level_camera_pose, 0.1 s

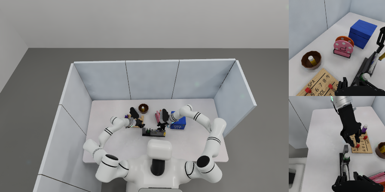R 90 1226 549, -50 86 2, 5 1 100, 25. L -37 1255 597, 49 80 34, 58 -1 -82, 29. Camera 1381, -1 82 57, 100 2 0
R522806387450586502505501600025 L491814399549580534558499418029

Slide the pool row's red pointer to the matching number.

R523807388450587502505500600026 L491814401542581541570500428030
